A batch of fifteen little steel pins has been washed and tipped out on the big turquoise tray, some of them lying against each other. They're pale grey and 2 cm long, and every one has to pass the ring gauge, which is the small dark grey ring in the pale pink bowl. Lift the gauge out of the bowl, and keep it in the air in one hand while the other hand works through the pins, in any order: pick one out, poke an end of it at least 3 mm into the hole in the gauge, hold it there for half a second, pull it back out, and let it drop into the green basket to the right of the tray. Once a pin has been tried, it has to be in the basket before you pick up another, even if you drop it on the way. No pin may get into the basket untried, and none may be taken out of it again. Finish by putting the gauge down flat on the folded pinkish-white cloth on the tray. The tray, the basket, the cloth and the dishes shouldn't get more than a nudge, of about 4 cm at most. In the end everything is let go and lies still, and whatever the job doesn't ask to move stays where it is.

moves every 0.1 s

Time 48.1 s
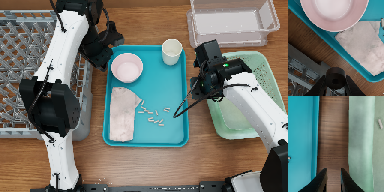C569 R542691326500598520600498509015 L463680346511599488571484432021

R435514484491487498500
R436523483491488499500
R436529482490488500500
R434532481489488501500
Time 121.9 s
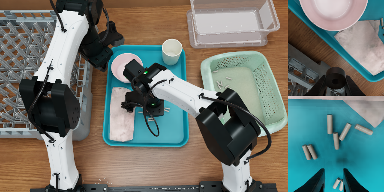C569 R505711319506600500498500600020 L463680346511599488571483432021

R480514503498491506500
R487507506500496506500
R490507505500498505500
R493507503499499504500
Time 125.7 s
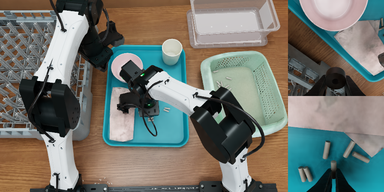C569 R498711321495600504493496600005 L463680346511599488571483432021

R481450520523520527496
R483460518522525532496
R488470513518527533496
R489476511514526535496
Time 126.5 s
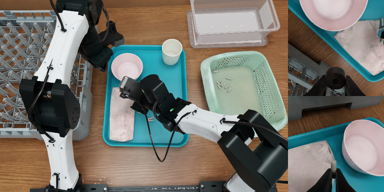C569 R483695334438555557550471582005 L463680346511599488571483432021

R488481515503517543496
R480495518499513540496
R473507520496509536496
R466508522494506523496
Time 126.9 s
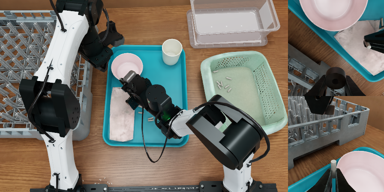C569 R476694341429523566566491574004 L463680346511599488571483432021

R457498525495504513496
R465478520499504509496
R478471514501505507496
R491478509501506505496
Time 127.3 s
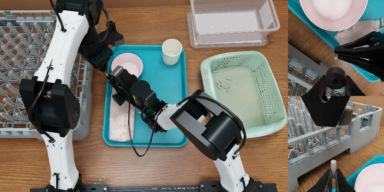C569 R465694344426521564566498575004 L463680346511599488571483432021

R497481507501506505496
R499482507501505505496
R499483507501505504496
R499483507502505504496
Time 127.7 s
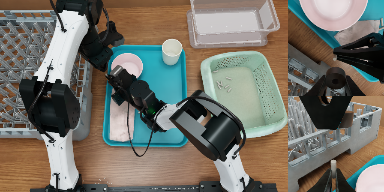C569 R465694344427521565566499575004 L463680346511599488571483432021

R499482507502505504496
R499483506502504504496
R499486504502502503496
R500488502
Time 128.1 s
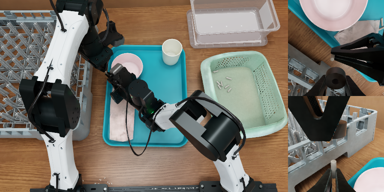C569 R464693346429519568569500572004 L463680346511599488571483432021

R499489501
R499490500
R499491500
R499492500
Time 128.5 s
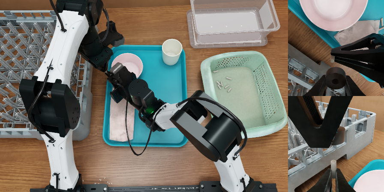C569 R464691346429518568569500572004 L463680346511599488571483432021

R499496500
hold
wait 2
R501498500502499498496
R503497500504499495496
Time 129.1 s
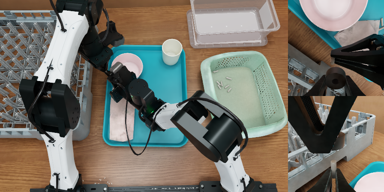C569 R464690346429517568569499572004 L463680346511599488571483432021

R503493500506499494496
R504492500506499494496
R503495500504499495496
R503498500503500496496
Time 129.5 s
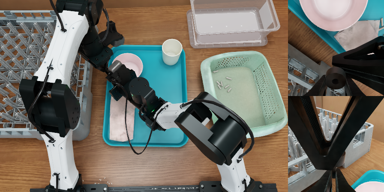C569 R464685346429515569569494573004 L463680346511599488571483432021

R503500500502500497496
R503499500
R502497500
R500494499502499499496
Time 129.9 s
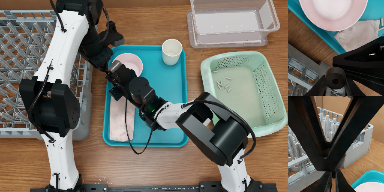C569 R464685346429515568568493573004 L463680346511599488571483432021

R500495500
R500495500
R500495500
R500495500
R501495500
R501495500
R501495500
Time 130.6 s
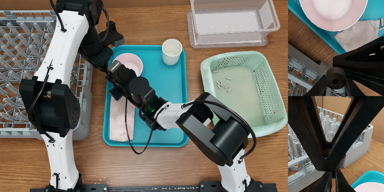C569 R464685346429515568568492573004 L463680346511599488571483432021

R501496500
R501496500
R501496500
hold
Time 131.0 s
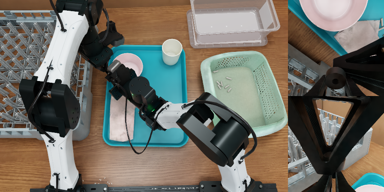C569 R464684346429514569568491573004 L463680346511599488571483432021

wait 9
R500504500498500498496
R501508499497500497496
R501512499496500496496
R501517499495500495496
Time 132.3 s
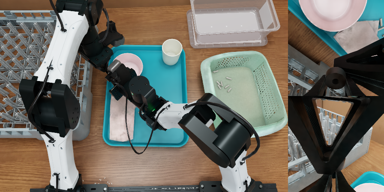C569 R465684346429516568568491573004 L463680346512598487571483432021

R502522498494500494496
R502528498493500493496
R525526498487503491496 L498501501
R548521498482506490496 L498501501
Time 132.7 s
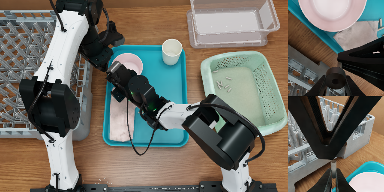C569 R469687344431528567568491573004 L463680346512598488571483432021

R571510499478510492496
R581505501477513494496
R583508499475515494496
R582511497475515493496
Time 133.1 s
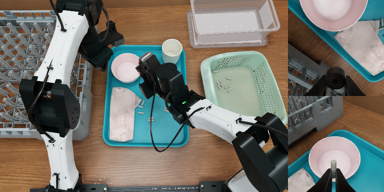C569 R496684345445549568578500563004 L463680346511599488571483432021

R581511496476516493496
R581510496477517493496
R580507498479518493496
R579501502481518493496
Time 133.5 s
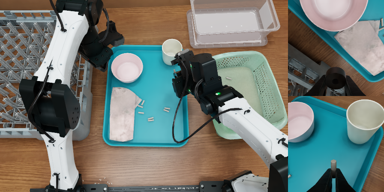C569 R526685342466571562590506543004 L463680346511599488571483432021

R578494506485519493496
R578492506486519491496
R580494504487519490496
R582495505488520488496
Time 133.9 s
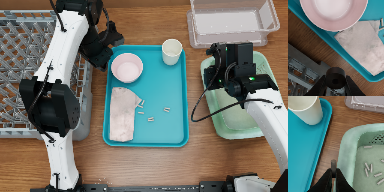C569 R553680342485582555598504520004 L463680346511599488571483432021

R576498505489518488496
R568501505490516488496
R529522499487505491514
R495540493484496494508
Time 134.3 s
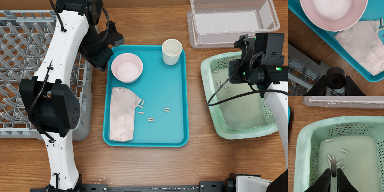C569 R570676342500585553600496506011 L463680346511599488571483432021

R486540493485494496500
R491534493487496497500
R501530493488500497500
R502530493489500498500
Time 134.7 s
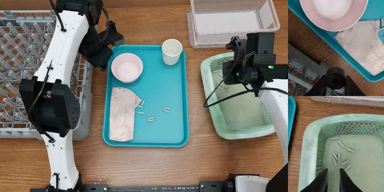C569 R566678342499586551599495511012 L463680346511599488571483432021

R502529493489500498500
R501529493489500498500
R501525493490500498500
R501516496494500499500
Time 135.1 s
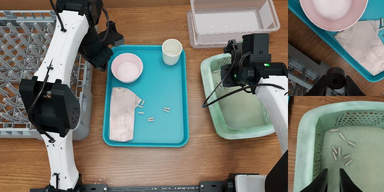C569 R567684341500590544599495511012 L463680346511599488571483432021

R501507498
R500503499
hold
hold
R481502494496491496500
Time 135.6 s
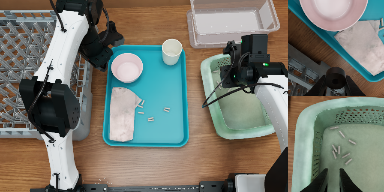C569 R566686340500591542599494512012 L463680346511599488571483432021

R462502488493482492500
R439502483490470488509
R430499484490464486509
R424501487492460487506
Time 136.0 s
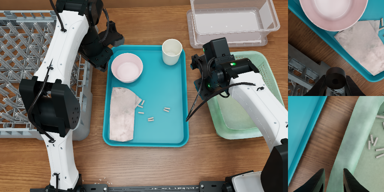C569 R548690331500596526590489541021 L463680346511599488571483432021

R424505489493460489500
R425514487492460491500
R425520487491460494500
R424524486490459496500
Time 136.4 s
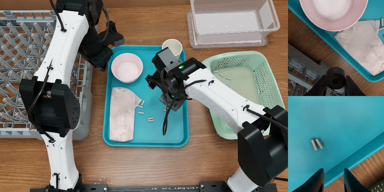C569 R520698323503599512555488582022 L463680346511599488571483432021

R423525484489459498500
R430526486490463501496
R437527488491468504500
R460521494494480505500
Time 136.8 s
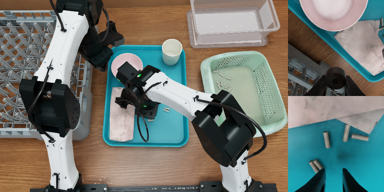C569 R500710317506600501520498598019 L463680346511599488571483432021

R477516499497489505500
R486508504500496506500
R490507504500498505500
R494508501498499504500
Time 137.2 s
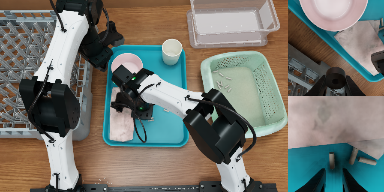C569 R496714318503600502513498599019 L463680346511599488571483432021

R496510498497500502500
R497508498498500502500
R497505499498501503500
R496502499498501503500
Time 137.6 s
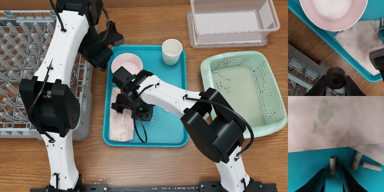C569 R497716318504600501513499599019 L463680346511599488571483432021

R496501499498501503500
R496501500498501503500
R496501500499501503500
R496501500
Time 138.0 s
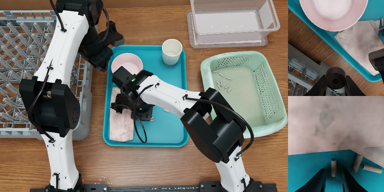C569 R496716317502600500513499599019 L463680346511599488571483432021

R498501499
hold
hold
hold
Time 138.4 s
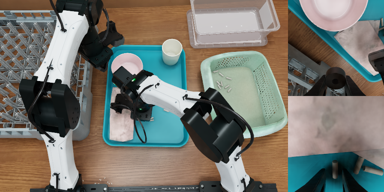C569 R495716317501600500513500599019 L463680346511599488571483432021

R500500500500500500481
R500500500500500500481
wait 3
R500496501
R499492502501500501496
R496484504503500503496
R494477506505500505496
R493463508508502508496
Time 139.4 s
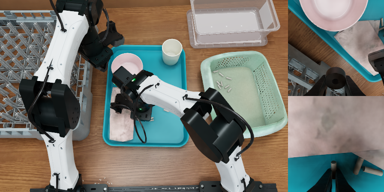C569 R495715317500600500513500599004 L463680346511599488571483432021

R492450510510504511496
R487447516518511522496
R483453522525517531496
R487462522524521536496
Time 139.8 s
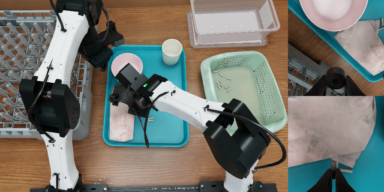C569 R489704323475594524524482595004 L463680346511599488571483432021

R492469520520522536496
R493474519517521538496
R492475518515520540496
R492476518513517542496
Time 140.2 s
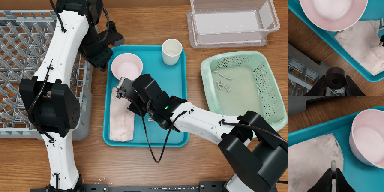C569 R483697331444564553551476583004 L463680346511599488571483432021

R491476519511515544496
R483482524508511543496
R476498526504508539496
R468511526498505525496
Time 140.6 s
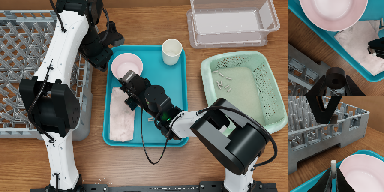C569 R476692339429523567567492574004 L463680346511599488571483432021

R459509528495503513496
R462484524499503509496
R469469515502502508496
R484474509502503506496
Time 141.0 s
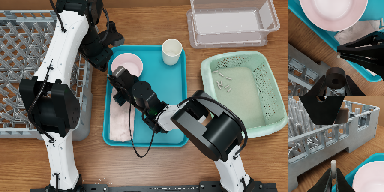C569 R466694344427521565567499575004 L463680346511599488571483432021

R492480508502504504496
R496483508502504503496
R495483507502503503496
R495482507502503504496
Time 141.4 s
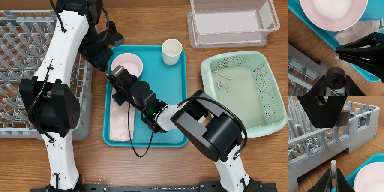C569 R465694344428521566567499574004 L463680346511599488571483432021

R495482507503503504496
R496484506502503504496
R498488504502502502496
R499492502
